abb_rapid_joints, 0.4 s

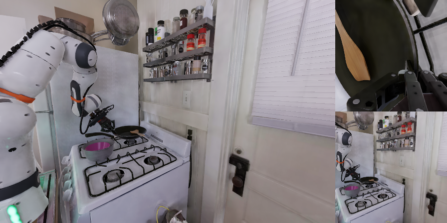R joints 25 31 33 -117 -72 122 42, 434 419 93, 56 -28 -78, -70 34 -62, 6. Camera 151 -570 442, 63 76 -18, 77 -64 3
MoveAbsJ [24.8,31.0,32.8,-117.0,-72.4,122.4,41.7], vmax, fine, tool0;
g_MoveTo 5.7;

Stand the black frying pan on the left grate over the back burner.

MoveAbsJ [26.1,33.0,32.0,-115.5,-73.4,121.2,43.0], vmax, fine, tool0;
g_MoveTo 0.0;
